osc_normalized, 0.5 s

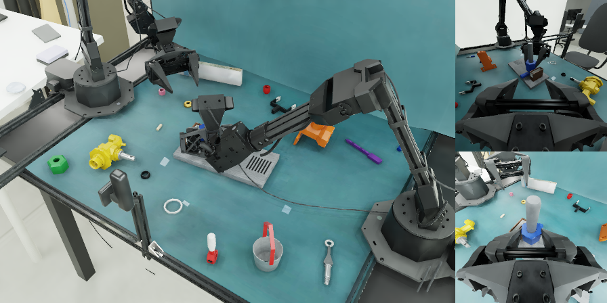R -11 59 82, 68 61 -40, 66 -75 -2, 46. L 72 202 123, -51 -84 -21, -86 52 1, 68. Camera -682 -439 796, 61 40 -69, 55 -84 0

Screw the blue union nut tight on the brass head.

[0.003, 0.001, 0.000, 0.001, 0.002, 0.002, -0.81, 0.000, 0.000, 0.000, 0.000, 0.000, 0.000, -1.00]
